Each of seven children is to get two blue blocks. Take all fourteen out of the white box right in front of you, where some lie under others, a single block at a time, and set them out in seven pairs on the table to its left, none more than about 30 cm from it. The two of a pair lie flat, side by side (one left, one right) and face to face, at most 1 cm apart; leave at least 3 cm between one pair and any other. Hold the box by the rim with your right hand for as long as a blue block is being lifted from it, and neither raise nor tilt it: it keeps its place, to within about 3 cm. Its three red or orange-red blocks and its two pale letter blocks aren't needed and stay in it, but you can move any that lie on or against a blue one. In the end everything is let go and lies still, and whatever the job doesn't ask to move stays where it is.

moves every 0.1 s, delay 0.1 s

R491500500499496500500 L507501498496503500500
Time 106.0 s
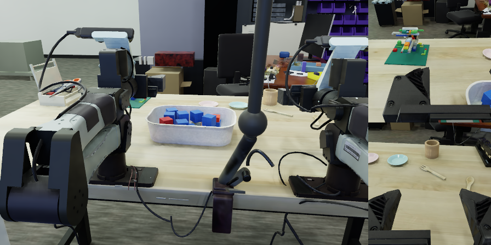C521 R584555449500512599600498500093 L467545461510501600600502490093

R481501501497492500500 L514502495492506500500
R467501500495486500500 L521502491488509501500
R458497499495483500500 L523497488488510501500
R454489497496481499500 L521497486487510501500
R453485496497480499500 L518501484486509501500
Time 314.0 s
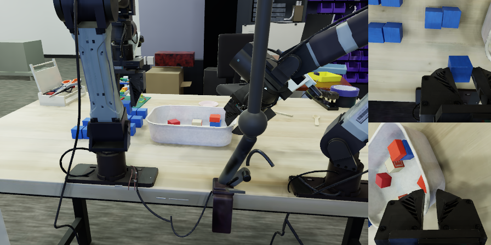C521 R533576435474571565562564454016 L459562442501600500600499495029

L477515492504506501490
L482519494504506501490
L486521499505506501490
L489517502505505501490
L493516505504504501490
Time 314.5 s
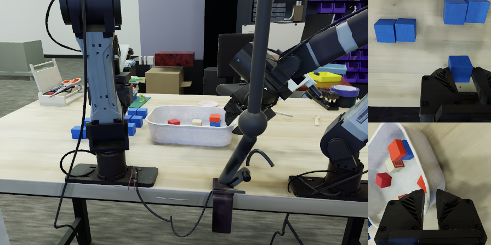C521 R533576435474571565562564454016 L451573437501600499600499493029

L496515507504503501490
L496517506503502501490
L497512505
L497510505501502500490
L498508505
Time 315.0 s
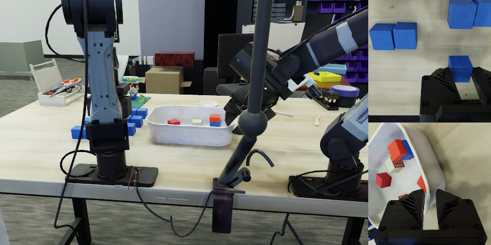C521 R533576435474571565562564454016 L450578437500600499600500491029

L498509504
L499509502500501500490
L499508502
L499508502
L499508502
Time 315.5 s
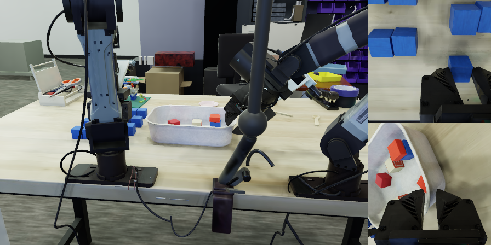C521 R533576435474571565562564454016 L450582437501600498600499491029

L499505502
L499502502
L499500502
hold
hold
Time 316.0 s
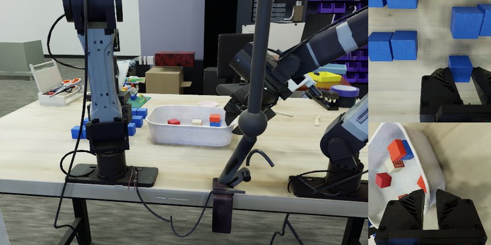C521 R533576435474571565562564454016 L450584438500600499600500491029

hold
hold
L499499500500501500525
L499499501500501500525
L499499501500500500518
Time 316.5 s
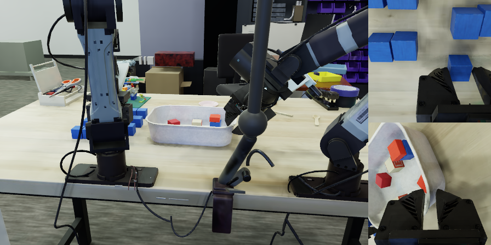C521 R533576435474571565562564454016 L450584438500600499600500490052

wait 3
L500485503502500500500
L500470505504500501500
L505459509503501500500
L511454513501501500500
L521458518498502499492
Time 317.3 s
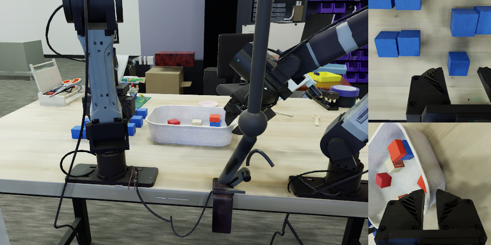C521 R533576435474571565562564454016 L449575442499600503599501490053

L529464521496501499492
L533475522495500499495
L535483521497498499500
L530489516497497499500
L532492516498496499500
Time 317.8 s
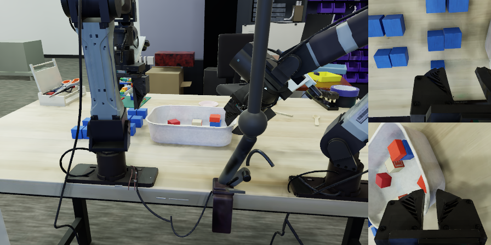C521 R533576435474571565562564454016 L460566452500600501599500483046

L534493519499496499500
L537494520501497499500
L540494518
L542495516501497499500
L542495517500497499500
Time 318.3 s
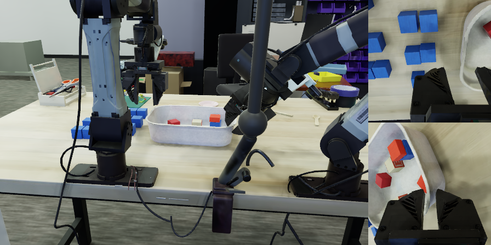C521 R533576435474571565562564454016 L475565459500600500598500482046

L544496514500497499500
L545496510500497499500
L546496506499497499500
L532495503499497499500
L532496501499496499500
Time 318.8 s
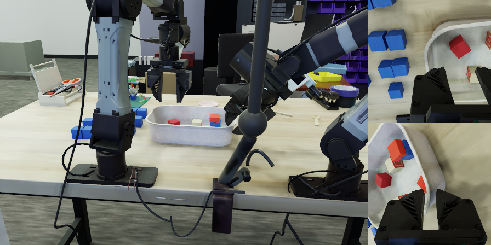C521 R533576435474571565562564454016 L491565464500600501598500480046

L536496498499497499500
L545496499
L539497498
L537497496
L537497493498497500500
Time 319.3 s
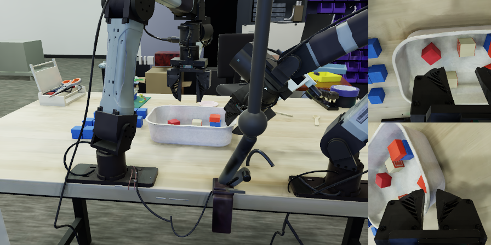C521 R533576435474571565562564454016 L506565465500600501598500479046

L542497493
L546499489
L542501487498499500500
L534501488
L523507490498497500500
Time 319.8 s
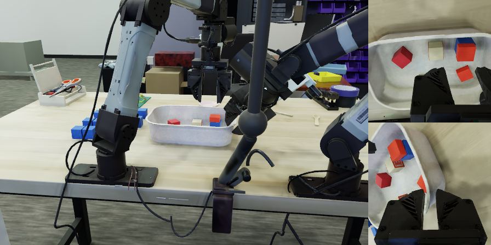C521 R533576435474571565562564454016 L523566463501600501598500478046

L514512492498497500500
L510515494498497500500
L509517495
L508515495
L506512496
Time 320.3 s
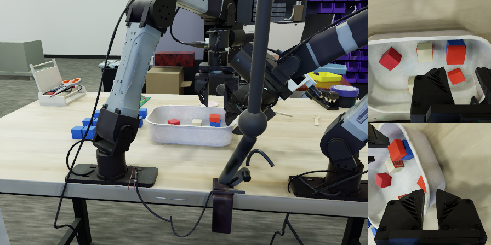C521 R533576435474571565562564454016 L525569462500600501598500480046

L504510498
L501510500
L499511500
L499511500
L499509500
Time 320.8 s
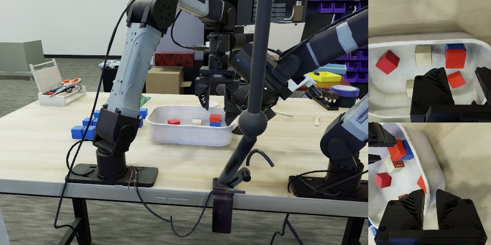C521 R533576435474571565562564454016 L526571462500600501598500481046

L500506500
L501505499
L502505497
L501505497
L501505497
L501505497
L501505497
L501505497
L501504497
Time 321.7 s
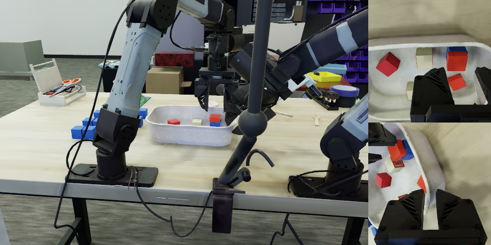C521 R533576435474571565562564454016 L526572463501600501598500481046

L501503497
L500501498
hold
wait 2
L500504499500499500500
L500508500
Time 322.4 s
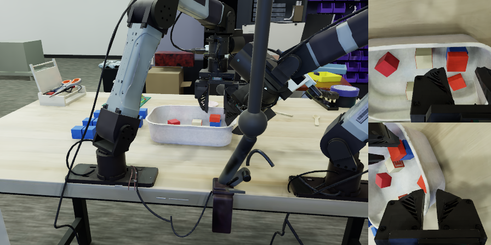C521 R533576435474571565562564454016 L526573463500600500598500481046

L500508500
L501507501
L501507502
L501506502
L501507502
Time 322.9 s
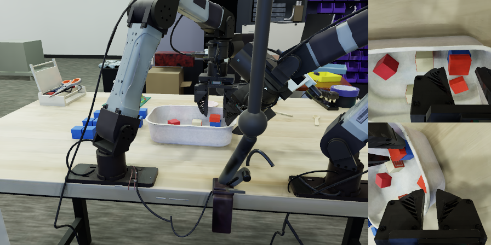C521 R533576435474571565562564454016 L525577462500600499598500481046

L502507502
L501507501
L501506501
L501504501
L501502502
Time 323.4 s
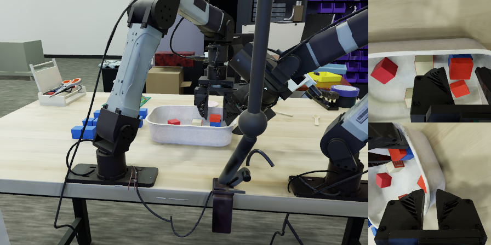C521 R533576435474571565562564454016 L525579462500600499598500481046

hold
hold
hold
L500500501500499500472
L500500501500499500472
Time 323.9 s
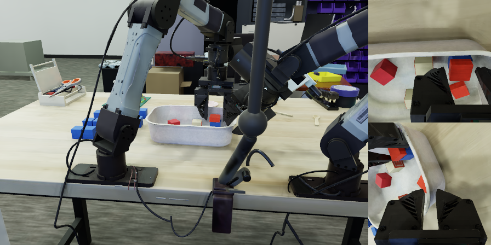C521 R533576435474571565562564454016 L525579462500600500598500481039

L500500501500499500485
L500500501501499500490
L500500501500499500489
L500500501500499500489
L501485501501499499490
L502471502502499498490
L491462494
L481456485502499498490
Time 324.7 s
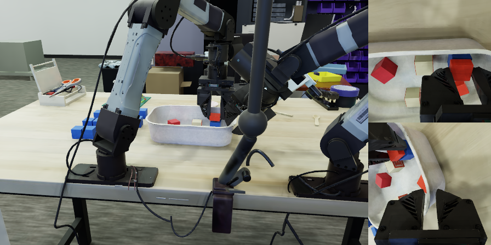C521 R533576435474571565562564454016 L526577463501600500598499481029

L468466476503499498490
L462476471503500497490
L466497473503501498490
L476512482503501498490
L490511494504501497490
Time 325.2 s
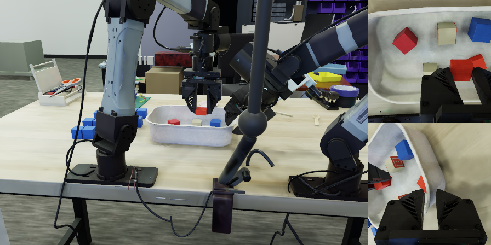C521 R533576435474571565562564454016 L513572452500600499598499483029

L499513502504501497490
L504510507505501496490
L504512506504501497490
L502507505503501497490
L503506505503501498490
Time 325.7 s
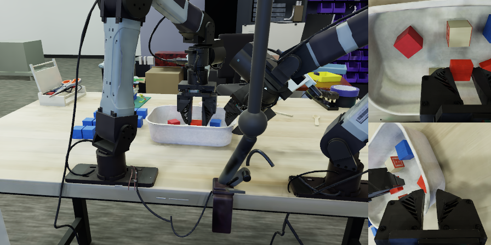C521 R533576435474571565562564454016 L510580450501600499598499482029

L502507504502501499490
L501509502
L501509501500501500490
L500509501
L501507501500501500490
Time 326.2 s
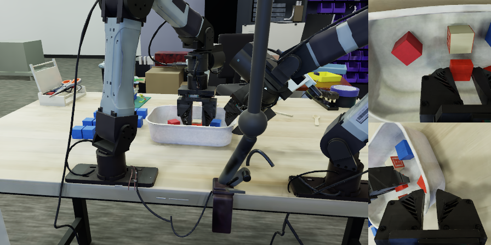C521 R533576435474571565562564454016 L511584451501600500598499482029

L500507501
L500507501
L500505501
L500502501
hold
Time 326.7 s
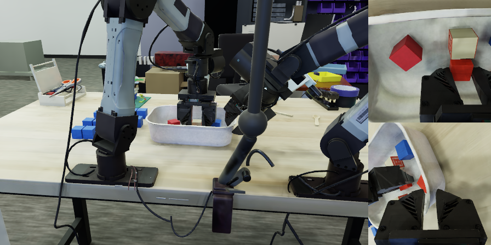C521 R533576435474571565562564454016 L511587451501600499598499482029

hold
hold
hold
L500499500500500500522
L500499500500500500522
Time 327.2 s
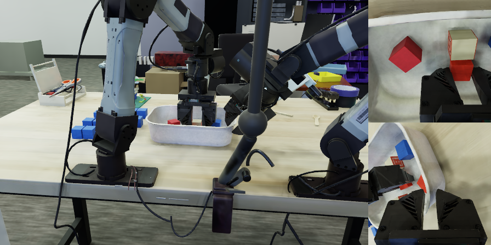C521 R533576435474571565562564454016 L511587451501600500598499481031

L500499500500500500516
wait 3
L502482502502500499500
L504465504503500497500
L510450507506501495500
L516439510509503492500
